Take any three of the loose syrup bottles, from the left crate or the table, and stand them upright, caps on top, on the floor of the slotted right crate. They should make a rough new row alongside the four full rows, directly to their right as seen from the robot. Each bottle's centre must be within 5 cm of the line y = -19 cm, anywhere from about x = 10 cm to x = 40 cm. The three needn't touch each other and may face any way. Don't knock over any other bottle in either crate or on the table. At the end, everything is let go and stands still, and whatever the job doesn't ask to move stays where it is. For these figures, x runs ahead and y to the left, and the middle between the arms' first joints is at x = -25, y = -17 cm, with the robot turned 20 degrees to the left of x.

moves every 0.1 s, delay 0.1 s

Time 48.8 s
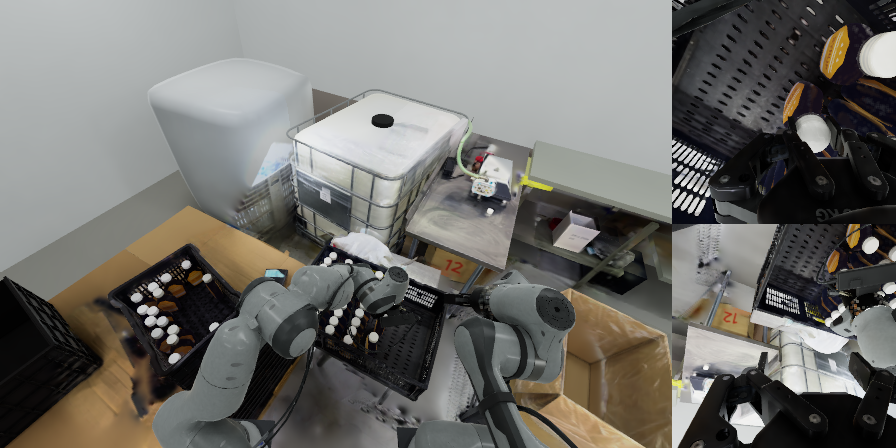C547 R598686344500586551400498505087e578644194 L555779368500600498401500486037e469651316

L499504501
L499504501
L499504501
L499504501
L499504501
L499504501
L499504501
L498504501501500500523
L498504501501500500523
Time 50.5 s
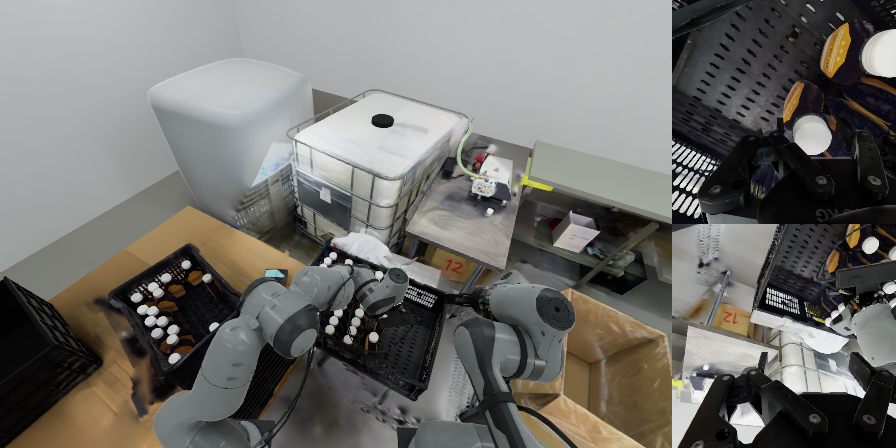C547 R598686344500586551400498505087e578644194 L555780369500600499401500487060e469651315

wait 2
L500481500
L500463500
L495447499
L492448498
L479458497499497500500
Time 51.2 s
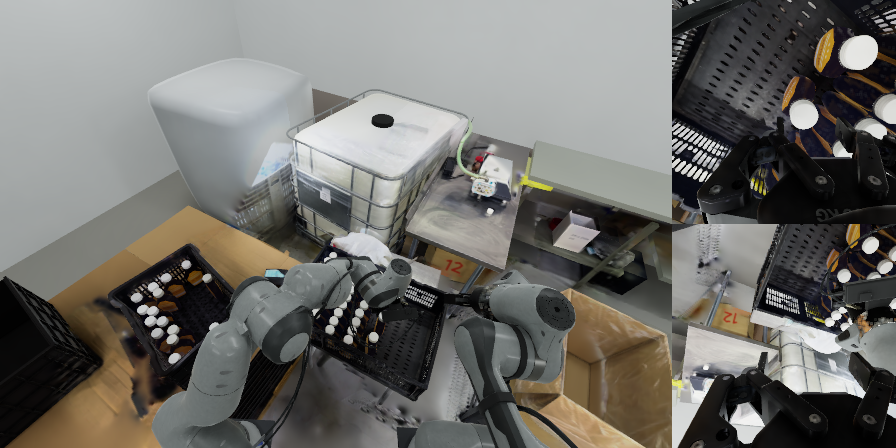C547 R598686344500586551400498505087e578644194 L554764369500600500401500487060e465643311

L469462496498494499500
L459466494498492499500
L458468493498491498500
L463477493499492499500
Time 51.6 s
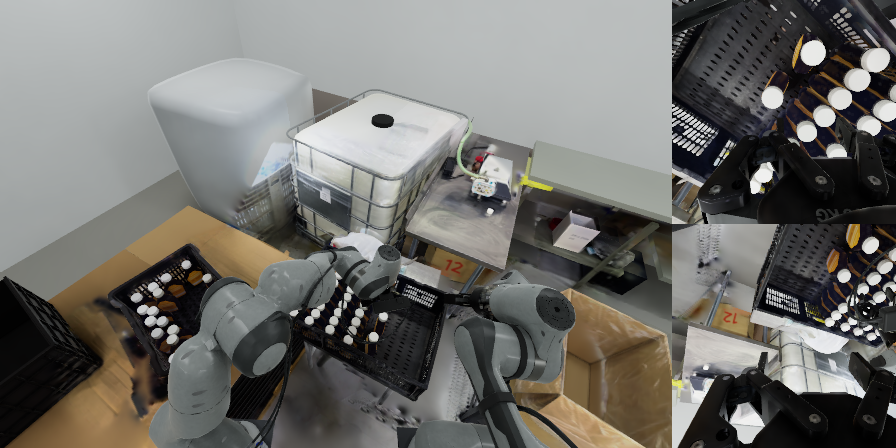C547 R598686344500586551400498505087e578644194 L541748368501600498403501477060e456632302

L468482494499493499500
L472486495499494499500
L470488496499494498500
L466491496499494498500
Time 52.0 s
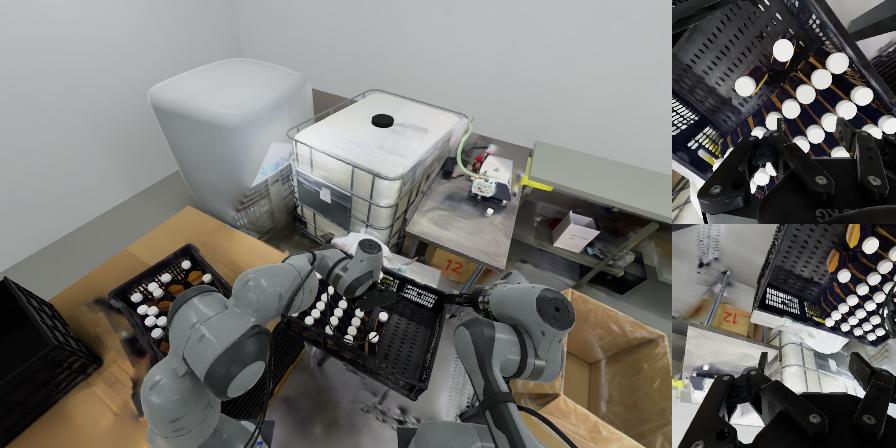C547 R598686344500586551400498505087e578644194 L527741366503600496406501467060e448624292

L467493495499494499500
L467496496499494499500
L467498496499494499500
L466500496499494498500
